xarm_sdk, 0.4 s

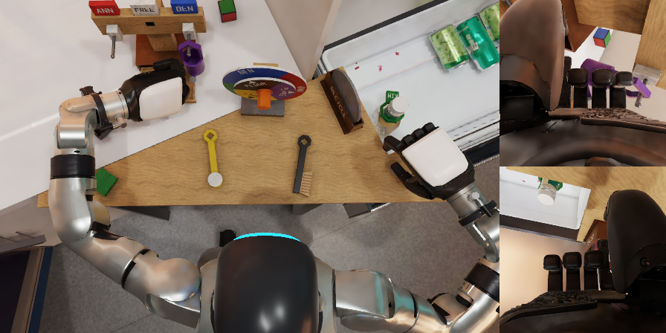R 244 -257 78, 16 57 -81, 73 48 49, 31, tips -64 77 186, -70 126 191, -56 85 122, -74 95 116, -93 101 109. L 418 200 67, 64 -9 -77, 19 98 4, 30, tips -25 -71 196, -26 -122 201, -29 -83 134, -49 -87 131, -70 -93 128. Camera 81 27 878, 18 0 -98, -1 -100 0
right.set_servo_cartesian([243.6, -257.4, 77.6, 148.9, -19.7, 134.8])
right.set_gripper_position(267)
right.move_thumb(-64.3, 77.1, 185.8)
right.move_index(-69.6, 126.0, 191.2)
right.move_middle(-55.9, 85.2, 121.9)
right.move_ring(-74.2, 94.6, 116.5)
right.move_little(-92.6, 101.3, 108.6)
left.set_servo_cartesian([418.0, 200.2, 66.7, 177.0, 40.0, 167.2])
left.set_gripper_position(263)
left.move_thumb(-24.5, -71.1, 195.6)
left.move_index(-26.0, -121.8, 201.4)
left.move_middle(-29.1, -83.2, 134.3)
left.move_ring(-49.1, -87.5, 130.7)
left.move_little(-70.0, -93.0, 128.3)

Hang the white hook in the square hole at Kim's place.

right.set_servo_cartesian([243.6, -257.4, 77.5, 149.0, -19.7, 134.8])
right.set_gripper_position(310)
right.move_thumb(-64.2, 77.4, 185.7)
right.move_index(-69.6, 125.8, 191.1)
left.set_servo_cartesian([429.2, 203.7, 41.8, 176.2, 40.1, 166.0])
left.set_gripper_position(367)
left.move_thumb(-24.7, -69.2, 196.2)
left.move_index(-26.1, -123.7, 202.2)
